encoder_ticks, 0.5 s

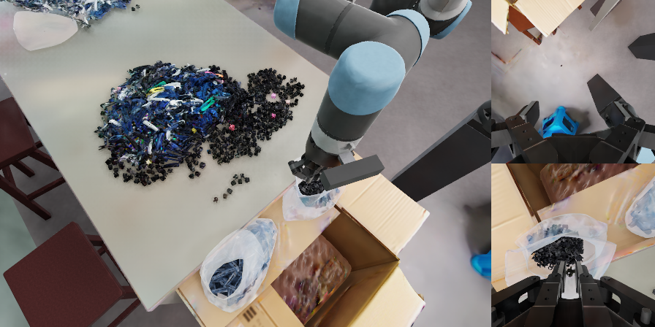R joints -170 -57 72 -105 -90 -56, 677 6 41, -1 0 -100, 92 -40 -1, 12. L joints -205 -114 98 -72 -90 18, 326 247 284, -2 0 -100, -68 -73 1, 85. Camera 938 85 552, -30 -34 -89, -75 66 0
113,1401,2862,859,1026,1405,12,-279,748,3157,1224,1021,2257,85

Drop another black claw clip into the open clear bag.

116,1396,2871,855,1026,1415,25,-279,748,3157,1224,1021,2257,85
